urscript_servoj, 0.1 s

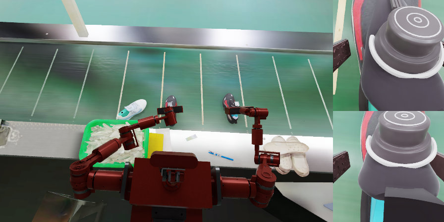R joints 141 -62 -104 -70 34 85 -4, 584 -426 31, 53 7 -85, 13 -99 0, 94. L joints -137 -114 161 -52 -13 78 -79, 543 6 30, 44 -7 -89, 10 -99 13, 94. Camera -109 26 1298, 46 1 -89, 5 -100 1
servoj([2.4556, -1.0856, -1.8146, -1.2210, 0.6004, 1.4752, -0.0721]) # right
rq_move(0) # right
servoj([-2.3860, -1.9937, 2.8020, -0.9152, -0.2265, 1.3612, -1.3703]) # left
rq_move(0) # left

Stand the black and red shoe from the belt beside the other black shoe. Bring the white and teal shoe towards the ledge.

servoj([2.5010, -1.0588, -1.7870, -1.3223, 0.6179, 1.6002, -0.0442]) # right
servoj([-2.4017, -2.0005, 2.7619, -0.9979, -0.2095, 1.4601, -1.3608]) # left
